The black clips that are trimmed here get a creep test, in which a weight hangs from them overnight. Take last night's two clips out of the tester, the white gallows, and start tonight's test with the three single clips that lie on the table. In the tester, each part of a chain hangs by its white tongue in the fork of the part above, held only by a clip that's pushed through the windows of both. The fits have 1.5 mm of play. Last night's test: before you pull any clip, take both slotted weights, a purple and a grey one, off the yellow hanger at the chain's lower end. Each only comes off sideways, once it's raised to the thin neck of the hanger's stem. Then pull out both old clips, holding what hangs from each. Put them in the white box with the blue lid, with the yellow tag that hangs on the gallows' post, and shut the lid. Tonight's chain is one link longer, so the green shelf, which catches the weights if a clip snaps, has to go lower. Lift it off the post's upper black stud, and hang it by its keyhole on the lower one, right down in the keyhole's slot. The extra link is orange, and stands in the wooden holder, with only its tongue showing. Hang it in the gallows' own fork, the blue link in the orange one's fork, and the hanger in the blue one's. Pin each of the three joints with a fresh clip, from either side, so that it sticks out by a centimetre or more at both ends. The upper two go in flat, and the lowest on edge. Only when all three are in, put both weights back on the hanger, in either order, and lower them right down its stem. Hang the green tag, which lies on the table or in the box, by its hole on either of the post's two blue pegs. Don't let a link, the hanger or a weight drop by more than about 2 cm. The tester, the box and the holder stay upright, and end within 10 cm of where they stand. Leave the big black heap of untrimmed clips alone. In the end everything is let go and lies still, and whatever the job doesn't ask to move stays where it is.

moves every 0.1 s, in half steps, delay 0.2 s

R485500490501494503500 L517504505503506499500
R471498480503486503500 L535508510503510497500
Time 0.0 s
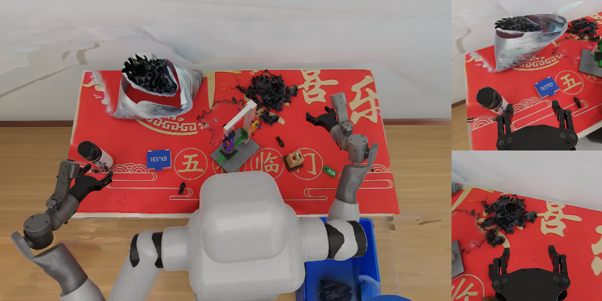C571 R590754381476557579595497530073e593748256 L400728316525557578595501469072e420719201

R447498461506476507500 L568516519506520491500e499486491
R428496448509468510500 L591522526508528490500e495482491
R416498436509462510500 L604532527508532490500
R411500432509460510500 L611528529510534487500
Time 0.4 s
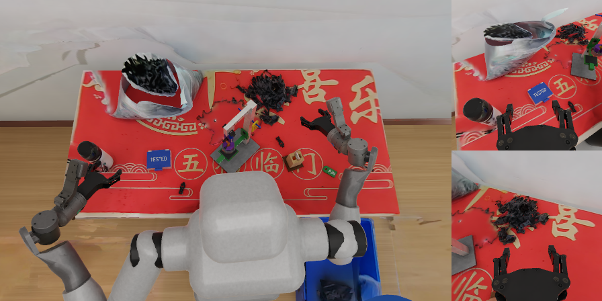C571 R581753376463553577590500543073e593747252 L409729319535553577591499459072e420719201

R410498429510458513500 L615526529510534487500
R408498429510458513500 L615524529512534487500e470496520
R411500427510460513500 L619524526511532489500e464494524
R409496427510460513500e525480469 L617528521508532490500
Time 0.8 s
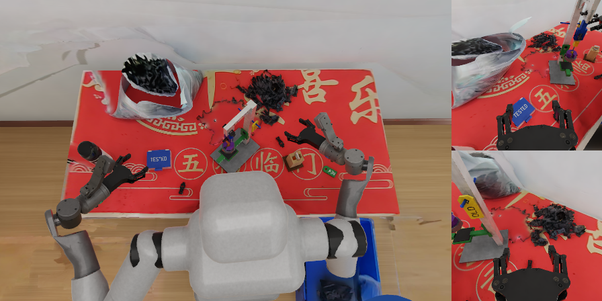C571 R562751362438543565573502568073e594746242 L431735325557543570579496439072e417719204

R411496427508460512500e538476476 L619522520510530491500
R413502426509460510500 L617520521510528491500
R430500439506466511500 L618518517510528491500
R444500452505474509500e537482500 L615518518509528493500
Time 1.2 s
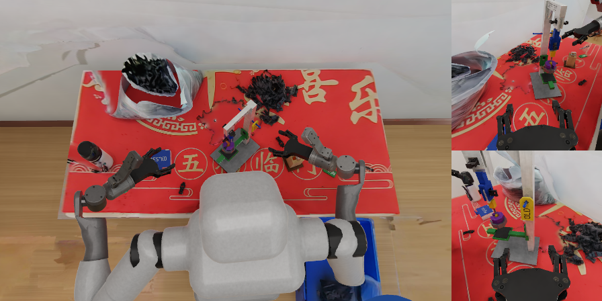C571 R543750347417531547550501587073e598742237 L455740330573534559564496423072e411720211

R464500471505484504500e545476501 L595516515509524495500
R477506476502488501500 L576514513509520495500
R491502490 L550510509504512495500
R497502497e527484502 L532506506501508496500
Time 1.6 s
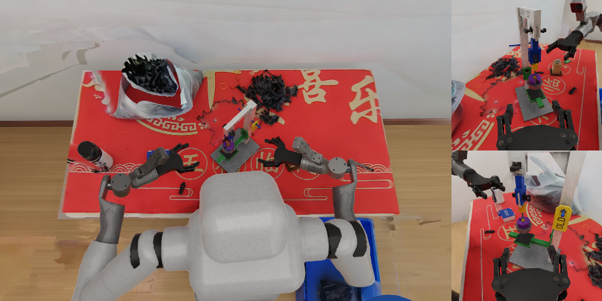C571 R533749338409525534535500594073e603740237 L476743333584527547549499413072e406724222

Re525484502 L514504503
R501506496 L503502503
hold
hold
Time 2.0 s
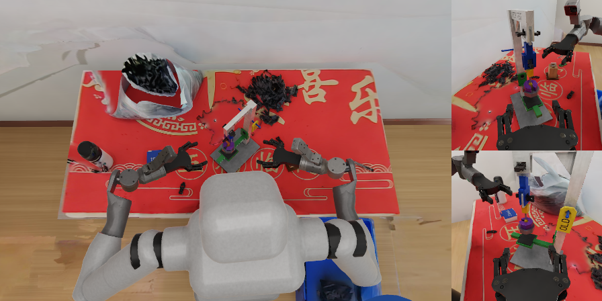C571 R532749338409524533533499594073e606738237 L482744335587524543545500411072e405727227

hold
hold
R484508509499490502489
R469518518499482504489
R449526531500470504493
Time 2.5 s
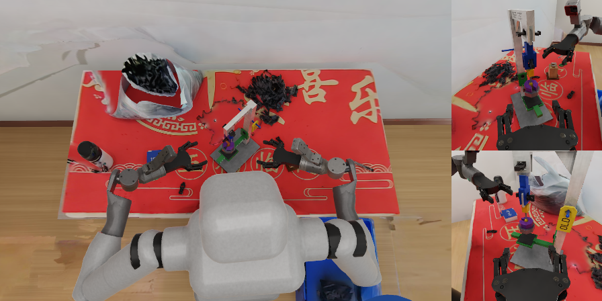C571 R532750338408524531532500595071e606738240 L482744335587524543545500411072e405727227

R435534539500460504500e515508640
R438518542501466503500e514496633
R449506536503474499500
R458494520504484501500
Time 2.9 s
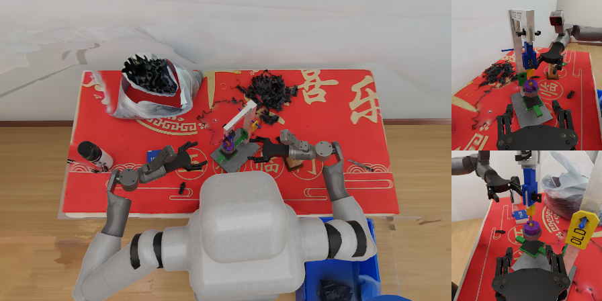C571 R521755343403521510511502599062e607741258 L482744335587524543545500411072e405727227

R467492513504492501500e506488543
R481496503e516486524
R497502501
hold
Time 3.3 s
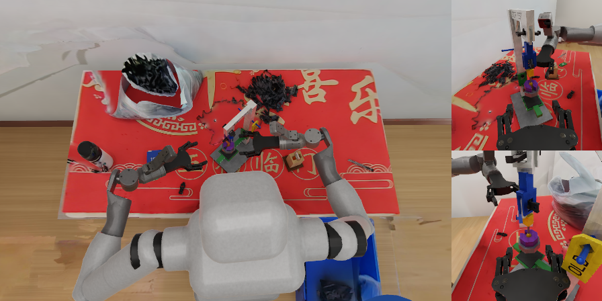C571 R513755346402520500500500600062e607740271 L482744335587524543545500411072e405727227

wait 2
R482502501
R465504501
R447506498
R440506500e488502519
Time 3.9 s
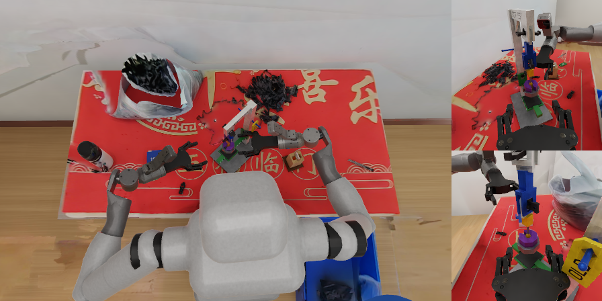C571 R511756347402521500500499600062e607739273 L482744335587524543545500411072e405727227

R453502498e497498518
R471504497
R487502501
R494500500
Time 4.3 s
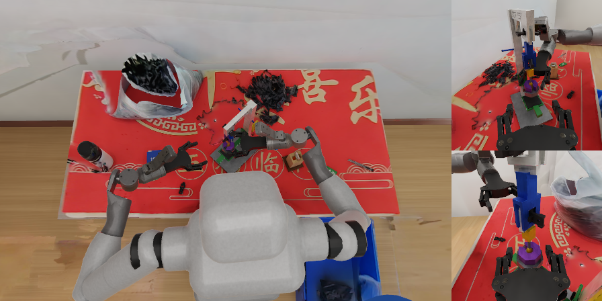C571 R502757347402521500500500600062e605740276 L482744335587524543545500411072e405727227

hold
hold
R497500501500502500460
R497500501500502500460
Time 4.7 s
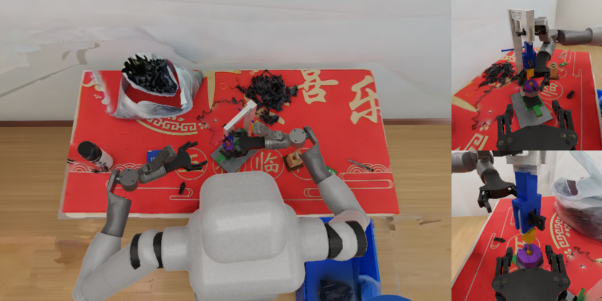C571 R501757347402521500500499600062e604740276 L482744335587524543545500411072e405727227

R499498497500500500460
R498498499500500500461
R498498499502500501461
R498498499502500501461
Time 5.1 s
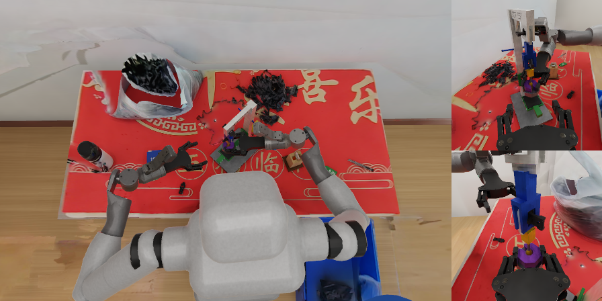C571 R501757347402521501501500600040e604741276 L482744335587524543545500411072e405727227

hold
hold
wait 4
R500496500500510500490
R499492502500520500490
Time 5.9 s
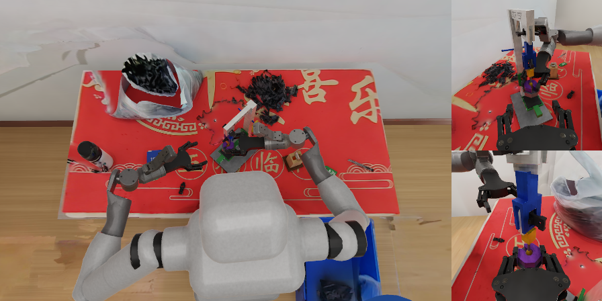C571 R501757347402521501501499600040e604741275 L482744335587524543545500411072e405727227

R501490496498522499490
R503490497498524499490
R503488497500526500490
R501488496500526500490
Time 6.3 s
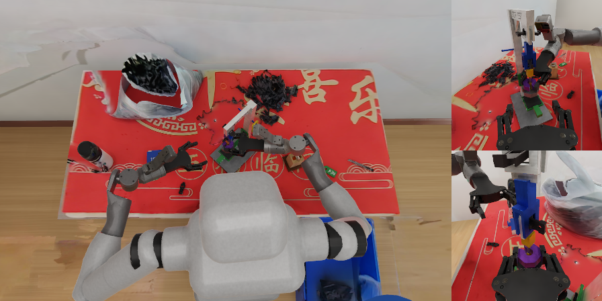C571 R500755348403521515515499599040e605741269 L482744335587524543545500411072e405727227

R501490496500526500490
R500488496500526500490
R500486496497524501490
R500486496497524501490
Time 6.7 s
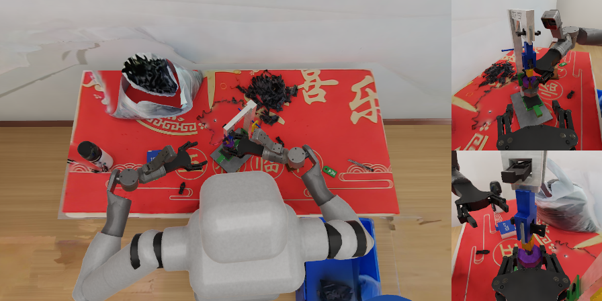C571 R501753348408521534534498594040e605742259 L482744335587524543545500411072e405727227

R499490497500520500490
R498492495499514502490
R498496495499506502490
R498498495
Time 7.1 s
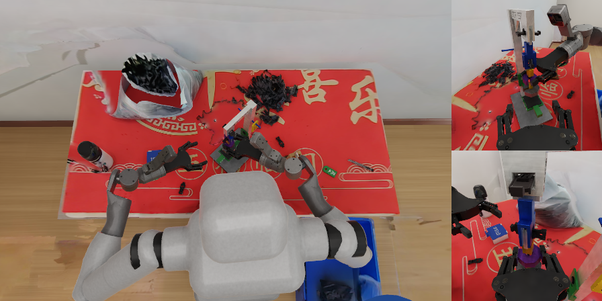C571 R501750349415521548549498587040e603743251 L482744335587524543545500411072e405727227

R512500503
R524500505
R533502509
R535504510
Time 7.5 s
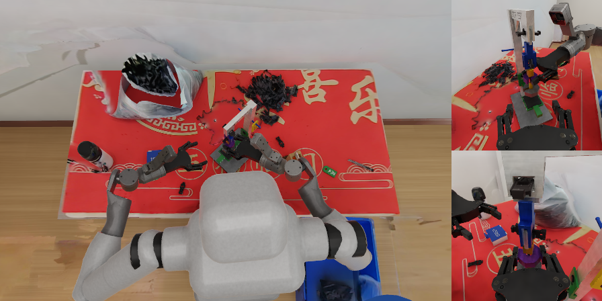C571 R502750348416520550550499586040e603742249 L482744335587524543545500411072e405727227

R538508507501502498490
R540510501
R557530482498506499490
R575548468498510499490e518466428
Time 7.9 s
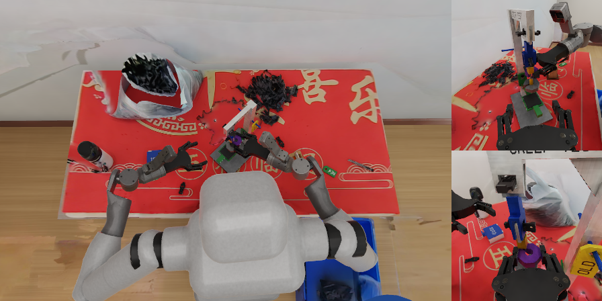C571 R509749350416519550551498586040e607740246 L482744335587524543545500411072e405727227

R583564449497512501490e516456412
R587570440497512501490
R587578434494514500490
R587576434494514498490
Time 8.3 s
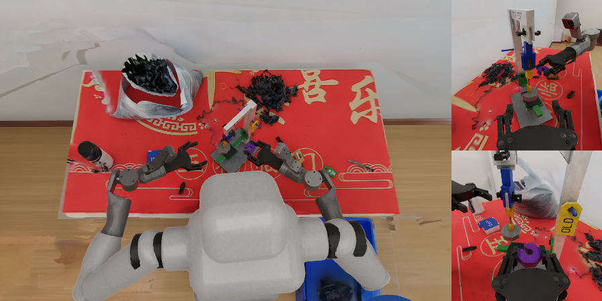C571 R524757343419517556557498582040e610733234 L482744335587524543545500411072e405727227

R588572432496514499490
R591568433496514499490
R590566431496514499490
R590564431496516499490e481466451
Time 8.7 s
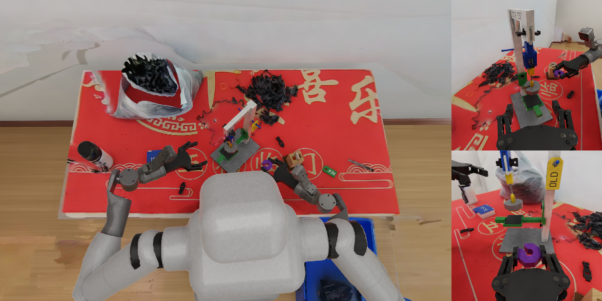C571 R541770330425518564564499576040e611723220 L482744335587524543545500411072e405727227

R590564431494516498490e478474459
R590566431494516498490
R575564442496514499490
R561564451495514496490
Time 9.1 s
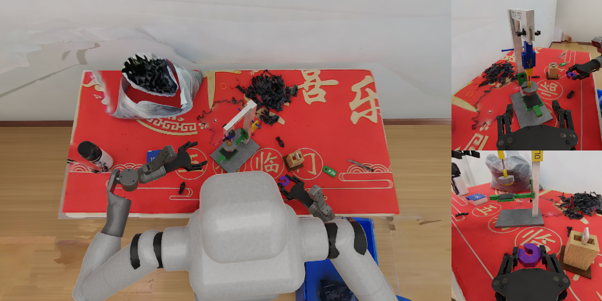C571 R559782317432519571572499569040e608717211 L482744335587524543545500411072e405727227

R532550474496508499490
R511540489
R500524500
R500518500
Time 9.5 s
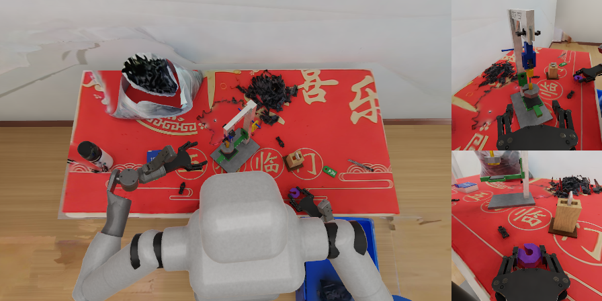C571 R569793309438522575577499564040e606717209 L482744335587524543545500411072e405727227

R500512500
R498510499
R497504501
hold
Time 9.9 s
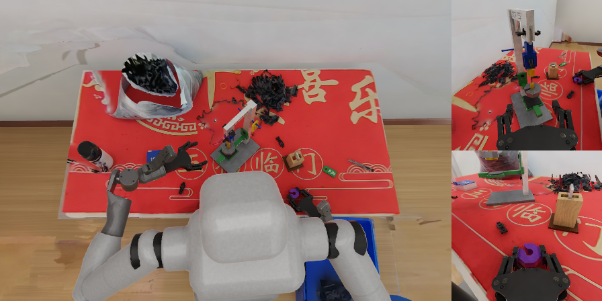C571 R569796309438521575577500564040e605720211 L482744335587524543545500411072e405727227

hold
hold
hold
hold
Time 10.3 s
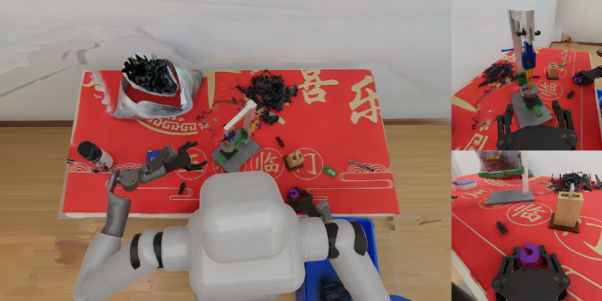C571 R569797309438521575577499564040e605720211 L482744335587524543545500411072e405727227

hold
hold
hold
hold
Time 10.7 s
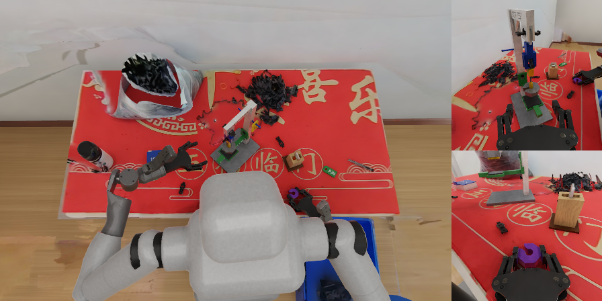C571 R569797309438521575577500564040e605720211 L482744335587524543545500411072e405727227

hold
hold
hold
hold
hold
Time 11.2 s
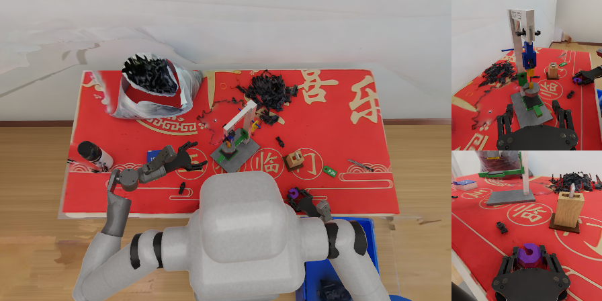C571 R569797309438521575577500564040e605720211 L482744335587524543545500411072e405727227

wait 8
R500500500500500500533
R500500500500500500533
R500500500500500500529
R501502498500500500510
hold
hold
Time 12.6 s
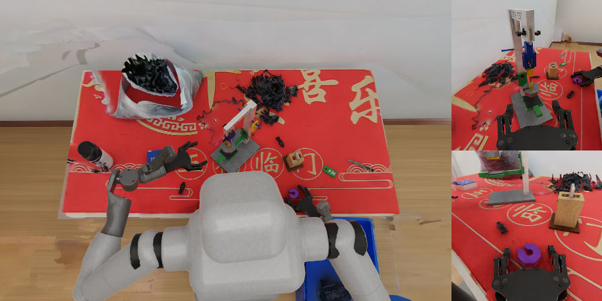C571 R569797309438521575577500564071e605720211 L482744335587524543545500411072e405727227

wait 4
R504484495
R509468488
R510458487
R505456487
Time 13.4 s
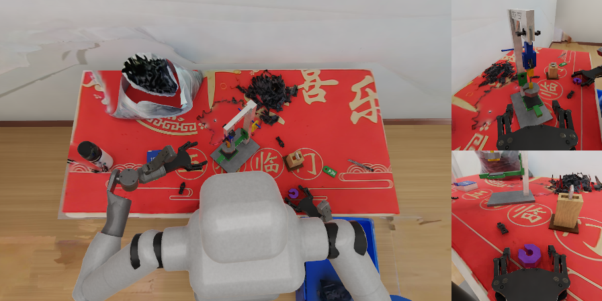C571 R570795308438521575577500564072e606719210 L482744335587524543545500411072e405727227

R479454504
R452452522500498500500
R424450539504496501500
R412454549502496501500
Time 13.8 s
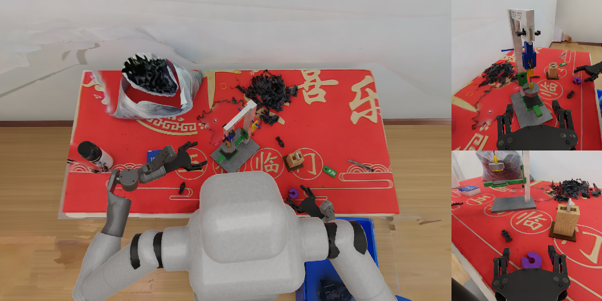C571 R567786308437522575577500564072e607713207 L482744335587524543545500411072e405727227

R405454554501496503500
R406452557
R406450557504496501500e468542509
R407446555504496501500e464546514
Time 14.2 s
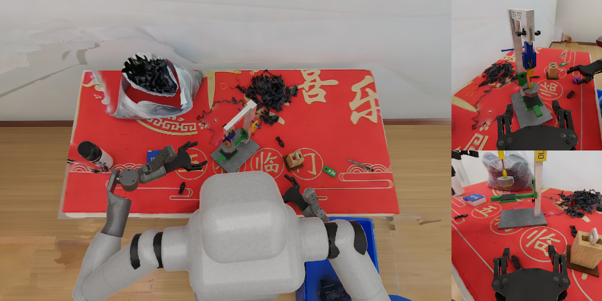C571 R550778317435522573575500566072e604715206 L482744335587524543545500411072e405727227

R407444553
R406442553503498503500
R408444551
R410446552504496501500
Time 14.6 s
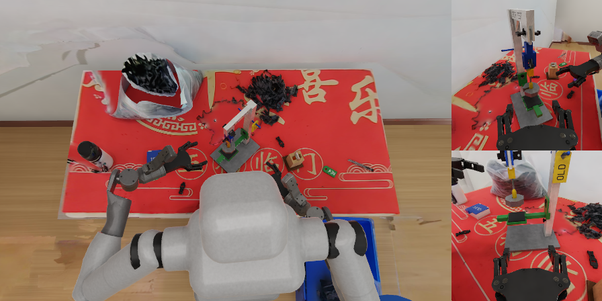C571 R531769328434522572573499568072e597724210 L482744335587524543545500411072e405727227

R426456546
R442464542
R461480527
R475486518500500500500
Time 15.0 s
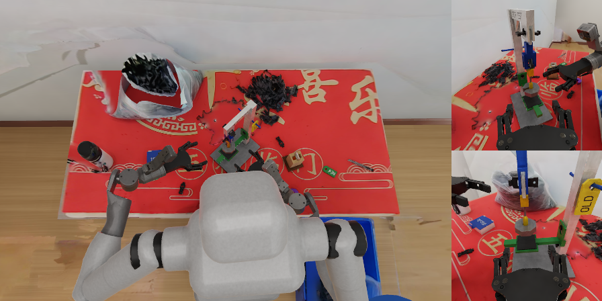C571 R515761337432521570572499570072e592734217 L482744335587524543545500411072e405727227

R490496509
R498494506
hold
hold
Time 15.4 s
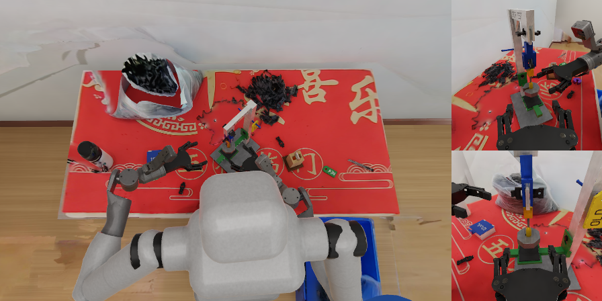C571 R510759340432521570571499570072e589738220 L482744335587524543545500411072e405727227

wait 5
R488502513
R475504524
R464508535
R460508540500502500500
R468504532
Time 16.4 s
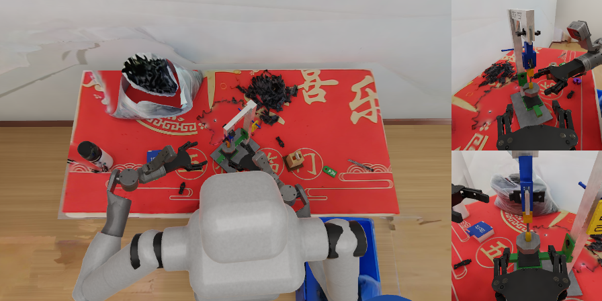C571 R507760343432521570572499570072e587740223 L482744335587524543545500411072e405727227

R477502521
R490504509
R497502503
hold
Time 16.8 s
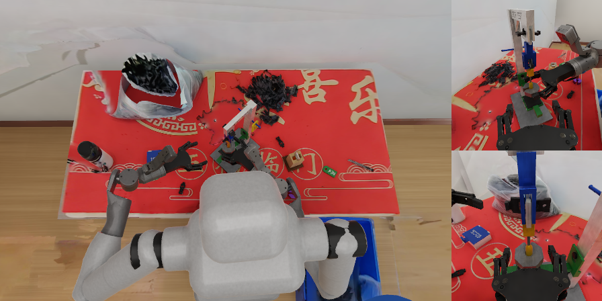C571 R502760349433521571572499569072e582744229 L482744335587524543545500411072e405727227

hold
R500502500500500500460
R500502500500500500460
R500502500500500500460
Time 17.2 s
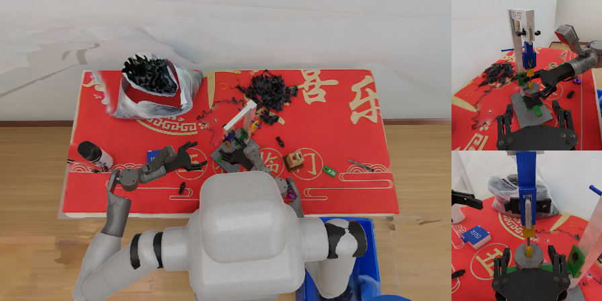C571 R502760349433521571572499569066e582745229 L482744335587524543545500411072e405727227

R500502500500500500460
R500502500500500500460
R501502498500500500460
hold
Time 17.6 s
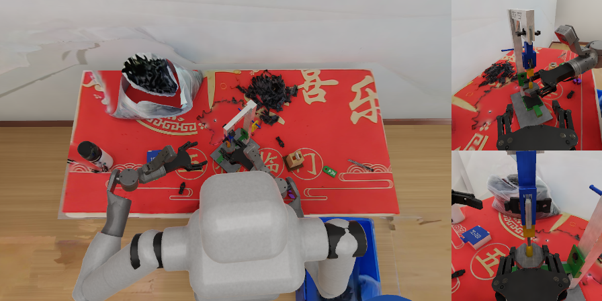C571 R502760349433521571572499569050e582745229 L482744335587524543545500411072e405727227

hold
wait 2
R498490499500494500490
R498478499500486500490
R500466500502480501490
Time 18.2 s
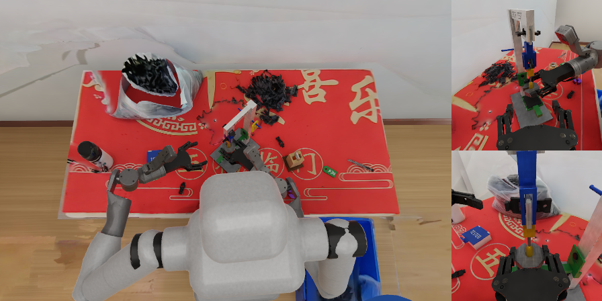C571 R502760349432521570572499570050e582745230 L482744335587524543545500411072e405727227

R501456503504478500490
R500456504503478499490
R500456504504480500490
R500464504504484501490
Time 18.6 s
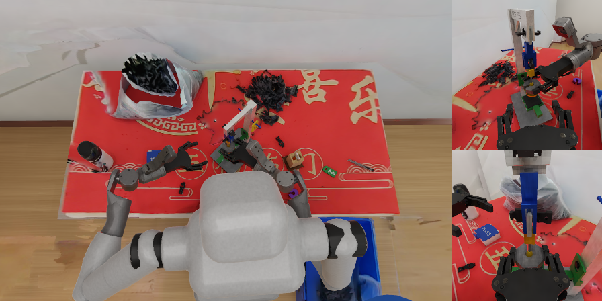C571 R501756348423522560561500579050e587746235 L482744335587524543545500411072e405727227

R501474503502488501490
R501484503502494501490
R501490503
R511492494
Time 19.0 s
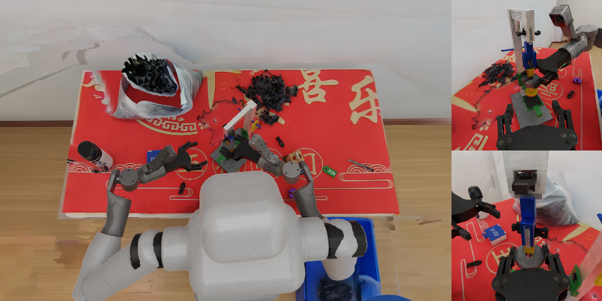C571 R501751348417521552553500585050e591746241 L482744335587524543545500411072e405727227

R520494487
R526494483
R529494481
R529494481
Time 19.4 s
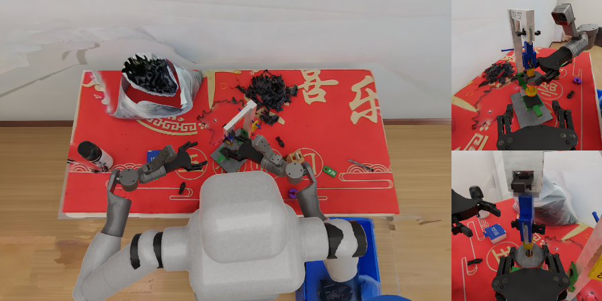C571 R504750347417521551553499585050e592745240 L482744335587524543545500411072e405727227

R529494481
R543504479502502501490
R560514474502504501490
R584532469500506500490
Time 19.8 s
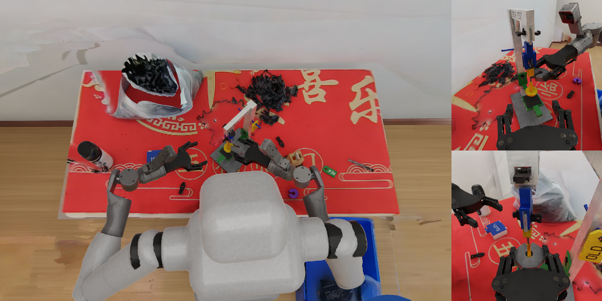C571 R511750343417521552553499585050e596742234 L482744335587524543545500411072e405727227

R598542464499508502490
R607554463498510499490
R609556464498510499490
R609554464498512499490
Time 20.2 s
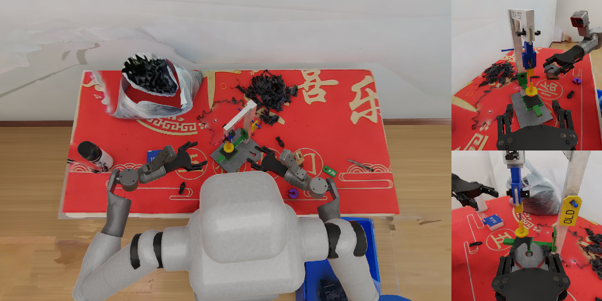C571 R528757337419519556557499582050e600734223 L482744335587524543545500411072e405727227

R609556464498512499490
R608554462498512499490
R609552460498512499490
R607548459498512499490e493484480
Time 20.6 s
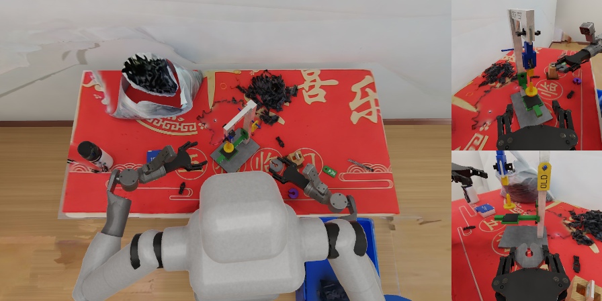C571 R550767330424519562563500578050e602726215 L482744335587524543545500411072e405727227

R609546460499512497490e493490486
R611542460501514498490
R611544460499514497490
R608548462499514497490
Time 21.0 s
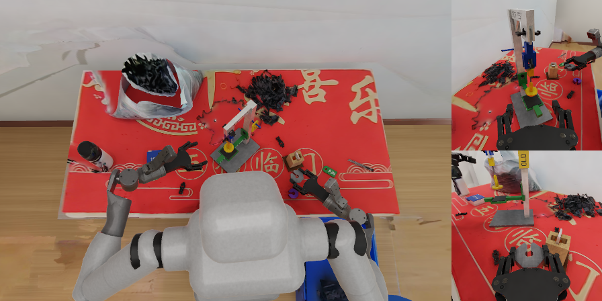C571 R572777321429520568569500572050e602723211 L482744335587524543545500411072e405727227

R608548462499514497490
R587550470499512497490
R567548477499510497490
R533536492e520506521
